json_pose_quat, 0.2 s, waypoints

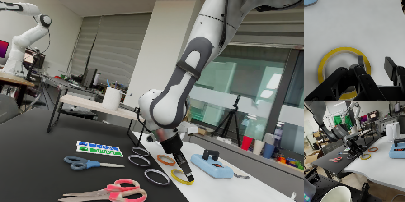R 447 -57 39, -30 -65 -70, -92 40 1, 40. Camera 50 397 264, 88 -47 0, -44 -84 30
{"arm": {"position": [0.447, -0.057, 0.039], "rotation": [0.329, 0.505, -0.770, 0.208], "gripper": 0.040}}

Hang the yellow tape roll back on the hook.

{"arm": {"position": [0.451, -0.056, 0.022], "rotation": [0.320, 0.504, -0.774, 0.208]}}
